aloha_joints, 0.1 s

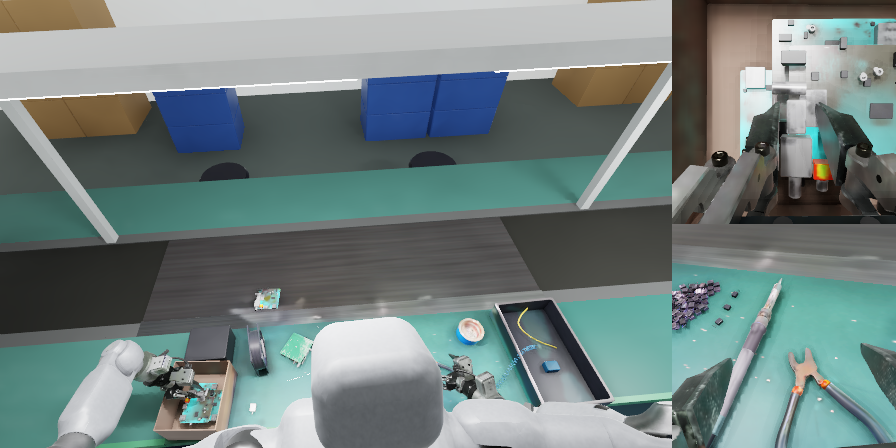R joints -22 -17 -79 136 57 23 23, 292 -287 114, 77 28 -58, 34 -94 0, 87. L joints 119 -4 -63 -86 -19 -23 70, 278 486 54, -3 -42 -91, -100 7 0, 25. Camera -124 46 1228, 68 -3 -73, -7 -100 -2
[2.076, -0.070, -1.105, -1.508, -0.334, -0.394, 1.224, 0.28, -0.381, -0.293, -1.373, 2.372, 0.987, 0.394, 0.410, 0.98]

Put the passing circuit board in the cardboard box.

[2.069, -0.076, -1.115, -1.513, -0.333, -0.389, 1.238, 0.34, -0.381, -0.293, -1.373, 2.372, 0.987, 0.394, 0.410, 1.00]
